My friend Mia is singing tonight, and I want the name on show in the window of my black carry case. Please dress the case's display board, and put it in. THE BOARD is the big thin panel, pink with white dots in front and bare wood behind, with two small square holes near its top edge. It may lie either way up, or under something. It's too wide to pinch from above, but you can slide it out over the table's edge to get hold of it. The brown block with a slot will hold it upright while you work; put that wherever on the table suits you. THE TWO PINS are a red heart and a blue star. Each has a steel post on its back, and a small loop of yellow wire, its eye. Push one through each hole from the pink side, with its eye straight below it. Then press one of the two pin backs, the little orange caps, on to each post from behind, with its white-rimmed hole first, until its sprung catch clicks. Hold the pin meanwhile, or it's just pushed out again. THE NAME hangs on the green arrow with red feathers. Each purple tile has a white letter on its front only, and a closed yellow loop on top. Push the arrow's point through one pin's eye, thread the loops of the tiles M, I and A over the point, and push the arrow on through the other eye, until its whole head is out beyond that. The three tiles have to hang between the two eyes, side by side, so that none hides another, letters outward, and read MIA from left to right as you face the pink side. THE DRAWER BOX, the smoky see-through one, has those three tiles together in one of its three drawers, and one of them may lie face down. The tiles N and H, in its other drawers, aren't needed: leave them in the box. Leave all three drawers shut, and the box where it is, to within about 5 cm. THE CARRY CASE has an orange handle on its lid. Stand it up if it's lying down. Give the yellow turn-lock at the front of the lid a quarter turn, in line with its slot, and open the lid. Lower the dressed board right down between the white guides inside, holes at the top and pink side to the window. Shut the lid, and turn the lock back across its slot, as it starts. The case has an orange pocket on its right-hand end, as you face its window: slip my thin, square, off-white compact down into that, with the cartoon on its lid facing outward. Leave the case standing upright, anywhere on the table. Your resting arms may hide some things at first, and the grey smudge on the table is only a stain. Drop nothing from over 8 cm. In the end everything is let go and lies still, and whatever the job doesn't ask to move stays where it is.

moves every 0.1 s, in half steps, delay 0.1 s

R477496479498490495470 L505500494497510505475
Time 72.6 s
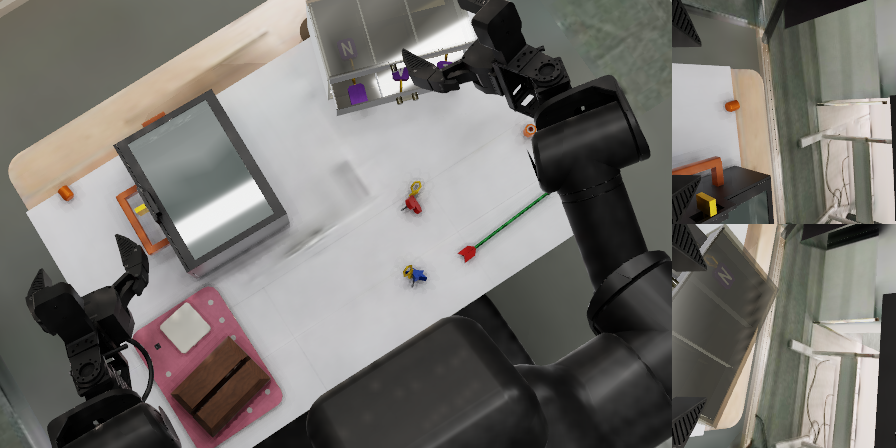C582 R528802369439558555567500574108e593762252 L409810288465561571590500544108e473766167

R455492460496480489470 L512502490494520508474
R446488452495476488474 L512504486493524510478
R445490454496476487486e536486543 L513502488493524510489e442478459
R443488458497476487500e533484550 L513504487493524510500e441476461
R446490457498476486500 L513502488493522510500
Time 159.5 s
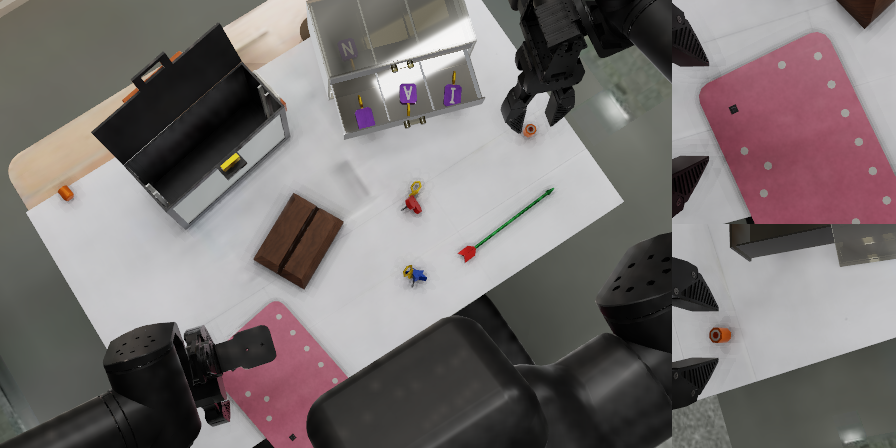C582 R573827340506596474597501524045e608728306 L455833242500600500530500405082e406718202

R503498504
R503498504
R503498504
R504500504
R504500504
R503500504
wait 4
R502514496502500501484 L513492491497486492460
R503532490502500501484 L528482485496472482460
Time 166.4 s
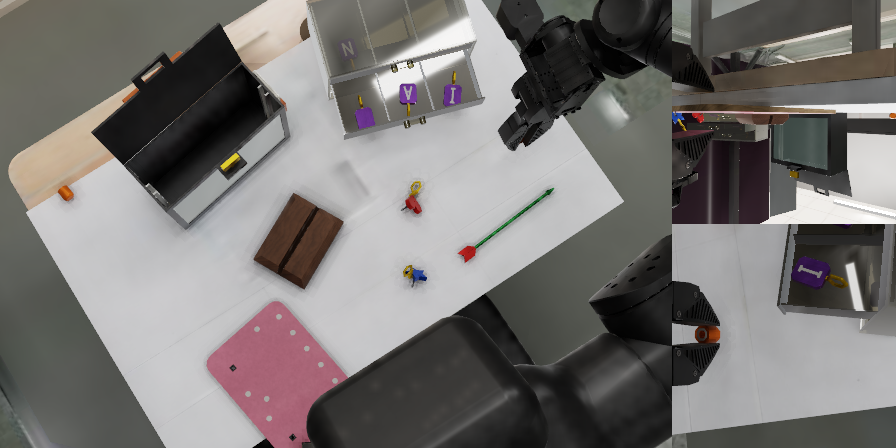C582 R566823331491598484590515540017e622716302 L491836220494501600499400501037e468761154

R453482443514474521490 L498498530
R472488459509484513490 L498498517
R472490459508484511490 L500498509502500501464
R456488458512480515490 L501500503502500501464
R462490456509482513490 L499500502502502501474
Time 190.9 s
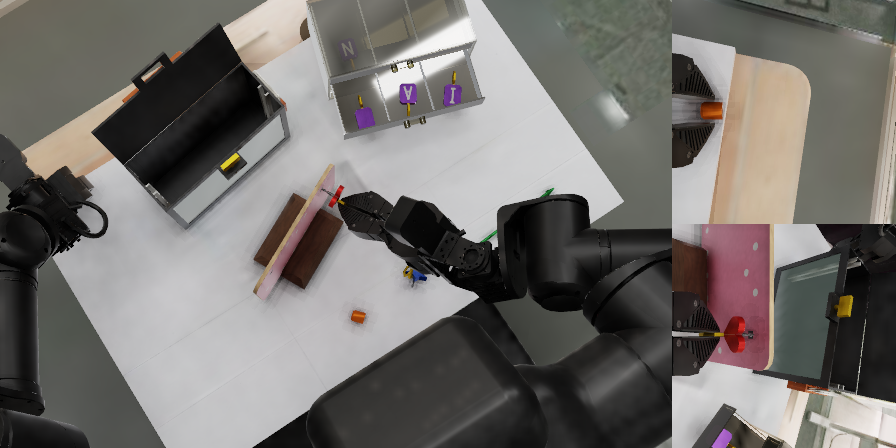C582 R503810303433564538549500587003e626739274 L397836309483597519573500568019e422733223

L496500498499500502485
R503504499 L496500498499500502485
R503504499 L496500498500500500485
R503504499
hold
L496500498
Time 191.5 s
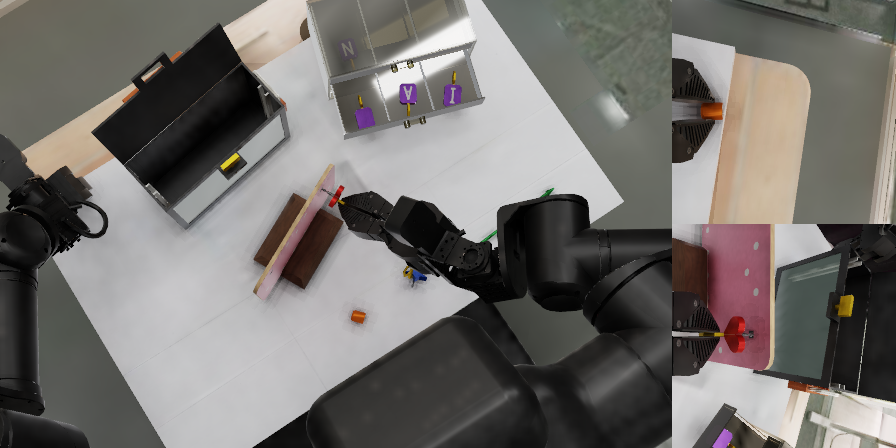C582 R503810303434565538549500587003e626739274 L396836309483597519573500568016e422733223

L496500498
L496500498
L496500498
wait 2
L498484499
L500470500
L500466504
L504472506
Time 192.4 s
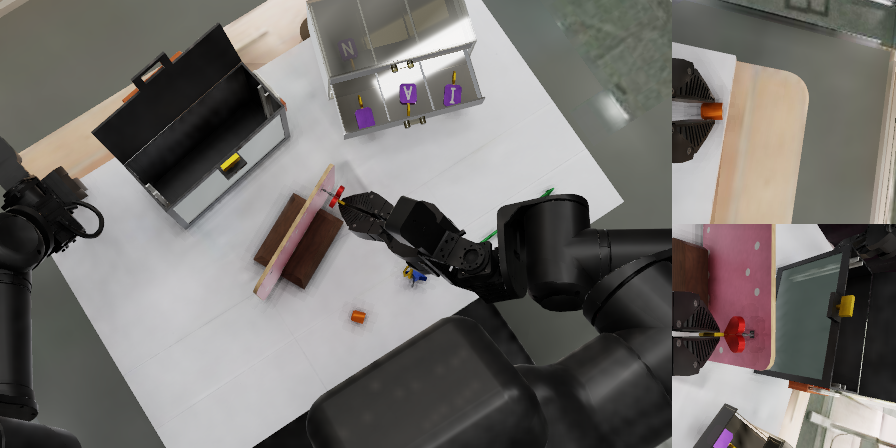C582 R503810303434565538549500587003e626739274 L396833309482597518573501568016e421732222

L503478504
L502480505
L500482504
L501482503
L501482503
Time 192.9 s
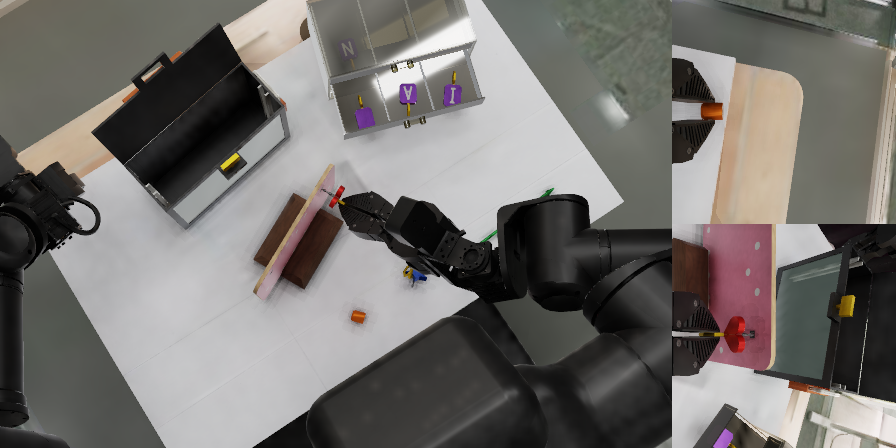C582 R503810303434565537549500587004e626739274 L396828309482597519573500568016e419731220

L503486504
L501492503
L501496503
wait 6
R498502499
R497504501
R496502503
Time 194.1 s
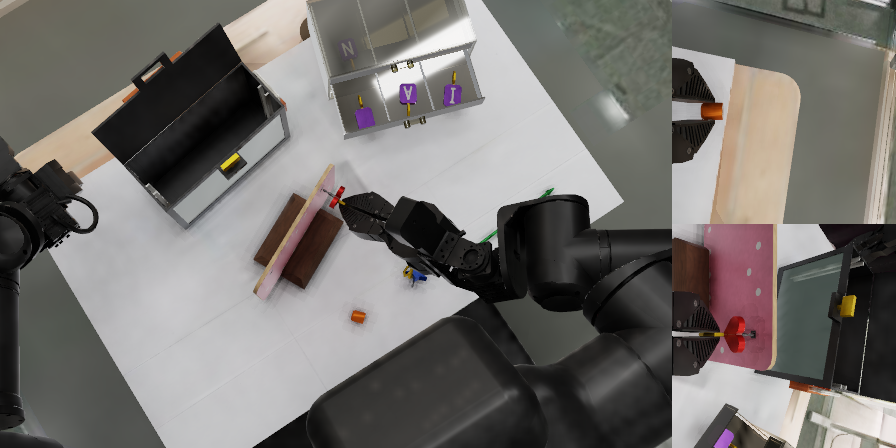C582 R503811303434565537549500587004e626739274 L396826309482597519573500568016e418731219

R494500504
R494502504
R495502502
R494500504
R491496504
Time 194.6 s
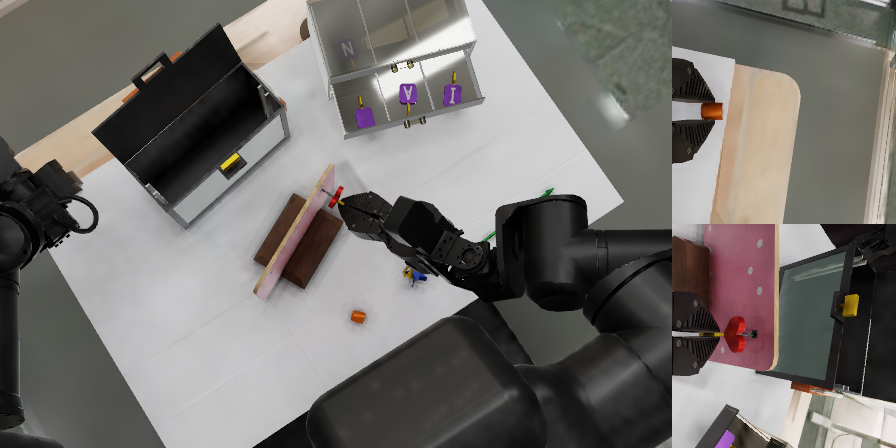C582 R502811303434565537549500587004e625739274 L396826309482597519573500568016e418731219

R494496504
R495498502
R496498500
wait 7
R496500503
R494500504
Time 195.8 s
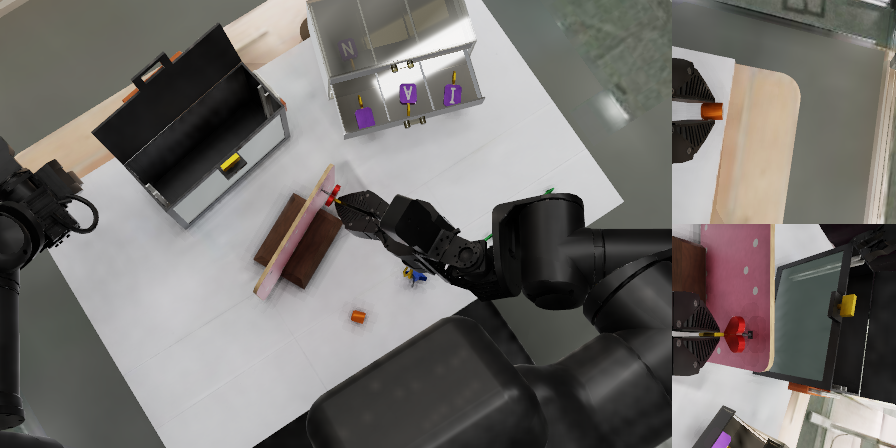C582 R501811303434565537549500587004e624740274 L396826309482597519573500568016e418731219

R493500505
R492500507
R490500506
R490500506
R490498506
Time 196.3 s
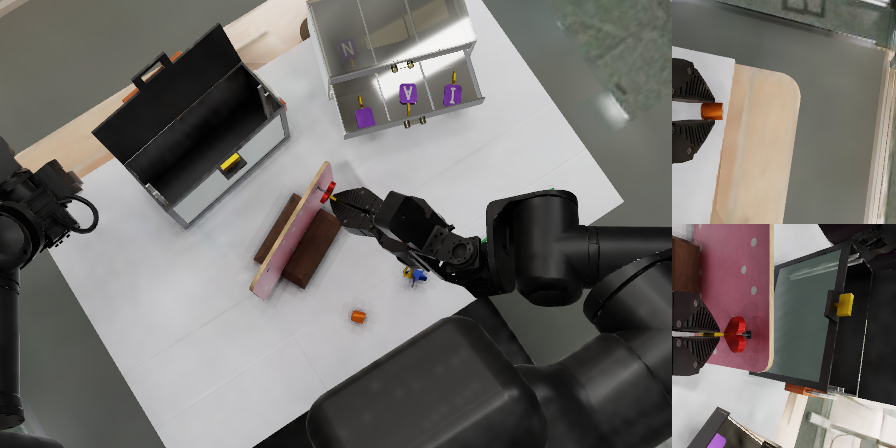C582 R499811305434565537549500587004e623742274 L396826309482597519573500568016e418731219

R490498506
R494500504
R496500503
hold
hold
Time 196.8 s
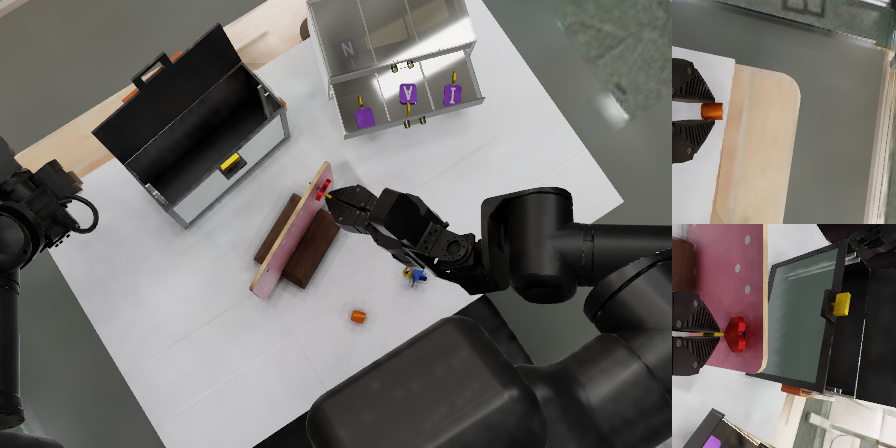C582 R498811305434565537549500587004e622743275 L396826309482597519573500568016e418730218

hold
L506494492503516504490
L512490486508530506490
L512490477509536509490
L517492475507538508490
L521492477508540506490
L518490478508538506490
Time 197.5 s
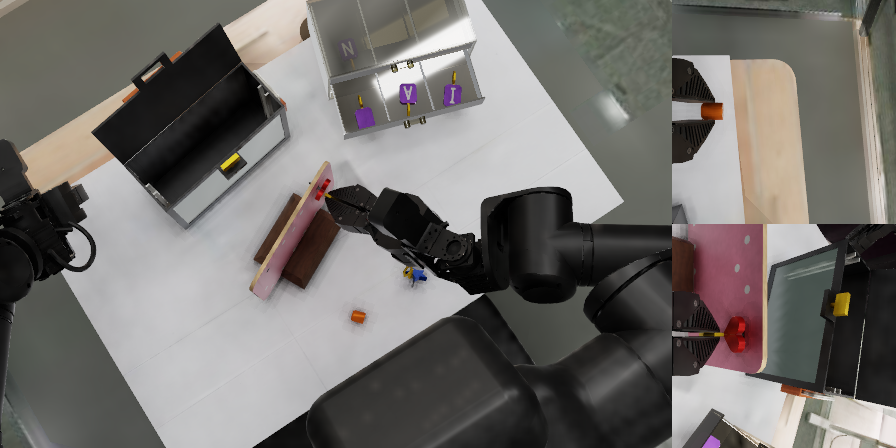C582 R498811305434565537549500587004e622743275 L399823306484594531589501545016e412728209

L518488478507538508490
L522488478507538508490
L525488477508538511490
L527488478508538511490
L532490476509538509490
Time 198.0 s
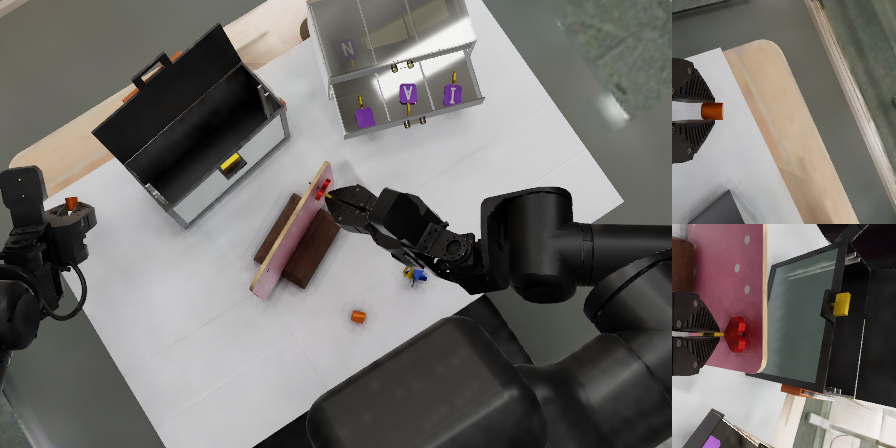C582 R498811305434565537549500587004e622743275 L404820301489590542599507512016e407724198

L531488475508536511490
L534490472508536511490
L539488477510536512490
L541490472510536512490
L548490473510536512490
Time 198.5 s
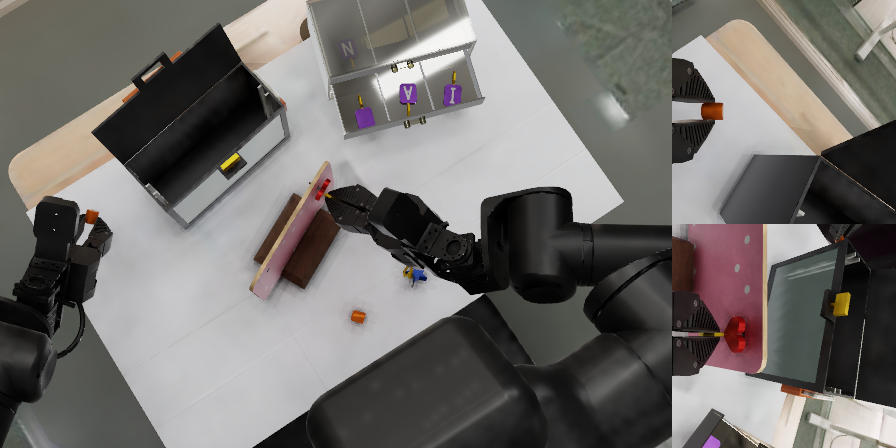C582 R498811305434565537549500587004e622743275 L412816295495585553596519480016e405719188

L548490473509534513490
L551490474511534514490
L556490474513534513490
L556492473513534513490
L561496473512534511490
